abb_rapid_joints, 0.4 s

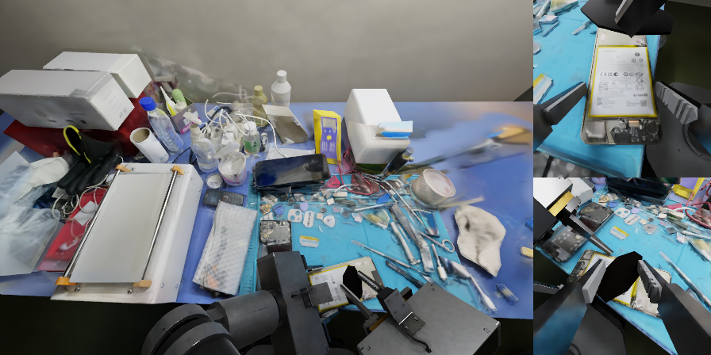R joints 142 -89 -26 67 -1 -40 -85, 447 -54 64, 60 39 -70, 54 -84 -1, 35. L joints -118 -111 147 -29 -53 26 53, 438 -9 15, 18 -67 -72, -97 -26 0, 74. Camera 434 93 466, 50 4 -86, 3 -100 -3
T_ROB_R: MoveAbsJ [142.3,-89.3,-25.7,66.9,-0.5,-40.3,-85.2], vmax, fine, tool0;
T_ROB_R: g_MoveTo 35.0;
T_ROB_L: MoveAbsJ [-118.1,-111.3,146.5,-28.5,-53.2,26.0,53.5], vmax, fine, tool0;
T_ROB_L: g_MoveTo 73.6;

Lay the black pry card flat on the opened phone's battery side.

T_ROB_R: MoveAbsJ [143.2,-88.9,-27.5,64.3,-0.3,-33.3,-87.1], vmax, fine, tool0;
T_ROB_R: g_MoveTo 32.1;
T_ROB_L: g_MoveTo 63.2;
